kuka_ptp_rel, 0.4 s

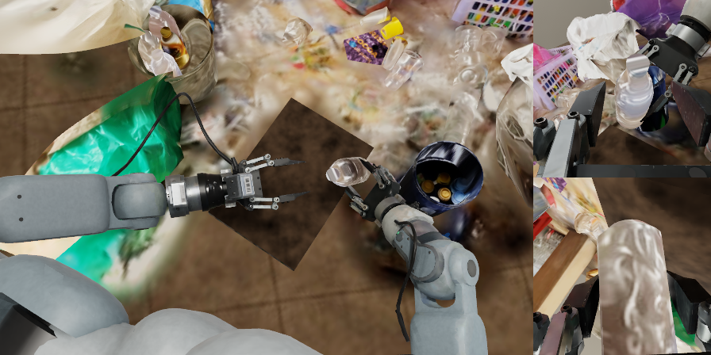R joints -62 72 5 101 146 8 44, 460 36 243, 48 66 -58, -84 15 -52, 55. L joints 67 -20 20 -107 -24 -35 -4, 367 116 345, 63 -77 -10, -77 -59 -25, 54. Camera 113 52 1189, 25 14 -96, 48 -88 0

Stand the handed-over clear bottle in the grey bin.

R: GRIP(14.3)
L: PTP_REL {A1 -2.79, A2 -5.86, A3 0.02, A4 2.33, A5 2.83, A6 2.66, A7 1.36}
L: GRIP(42.9)
